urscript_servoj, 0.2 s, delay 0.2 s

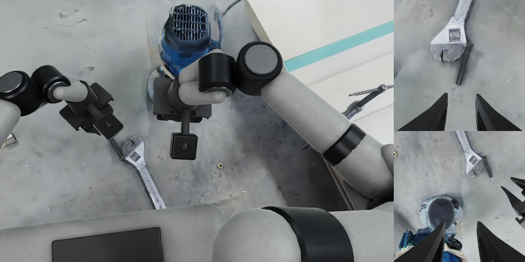R joints -20 64 -27 -128 -36 -45 -77, 360 -143 259, 4 15 -99, 11 98 15, 33. L joints -17 18 -34 -84 -45 -25 -87, 400 4 103, -27 -27 -92, -61 79 -5, 28. Camera 102 -71 960, 29 -15 -94, -13 -98 12
servoj([-0.3435, 1.1233, -0.4727, -2.2358, -0.6326, -0.7853, -1.3446]) # right
rq_move(160) # right
servoj([-0.2921, 0.3154, -0.5970, -1.4604, -0.7866, -0.4335, -1.5130]) # left
rq_move(175) # left

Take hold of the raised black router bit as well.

servoj([-0.3511, 0.1944, -0.7475, -1.2428, -1.1192, -0.5356, -1.3327]) # left
rq_move(150) # left
